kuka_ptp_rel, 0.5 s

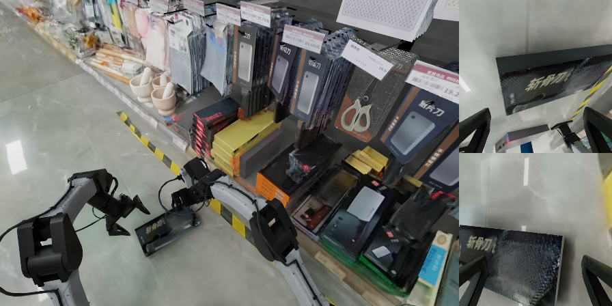R joints 38 137 121 -42 -19 13, 435 92 83, 19 56 -80, 54 -75 -39, 98. L joints 6 119 95 -77 30 -25, 360 261 87, -11 -52 -85, 57 -73 37, 96. Camera -77 -56 886, 68 -4 -73, -8 -100 -2

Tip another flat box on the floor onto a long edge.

R: PTP_REL {A1 1.22, A2 1.72, A3 -3.21, A4 4.96, A5 0.60, A6 0.95}
L: PTP_REL {A1 -1.08, A2 2.74, A3 -2.41, A4 5.18, A5 0.26, A6 -1.07}
L: GRIP(96.0)
